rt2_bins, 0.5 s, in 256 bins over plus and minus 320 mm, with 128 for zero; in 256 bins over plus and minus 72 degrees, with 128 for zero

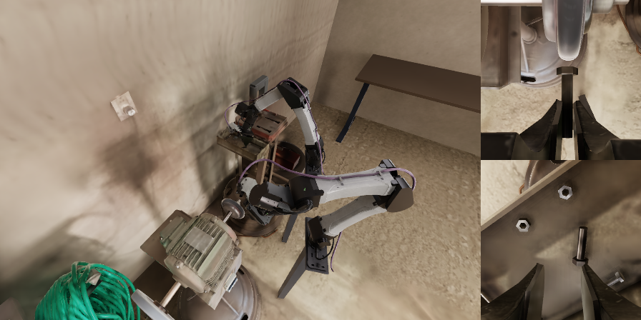R 394 -340 978, 36 25 -90, 53 -85 -2, 26. L 255 226 1165, 64 -23 -74, -33 -94 0, 8. Camera 223 581 1834, 14 -66 -73, -98 -21 0

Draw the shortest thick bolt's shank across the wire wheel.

0 128 128 126 128 128 128 177 128 128 128 128 128 128 255
